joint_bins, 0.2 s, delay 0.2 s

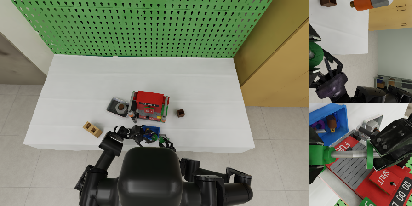R joints -6 -60 75 -135 -8 22 -45, 293 -70 146, 85 44 -28, 52 -67 53, 28. L joints 9 25 -17 -135 0 37 -70, 292 -6 228, 0 -93 -37, -100 -1 3, 44. Camera 70 -6 1249, 42 0 -91, 5 -100 2

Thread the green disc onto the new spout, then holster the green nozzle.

128 128 128 128 128 128 128 0 128 127 126 129 127 127 130 0
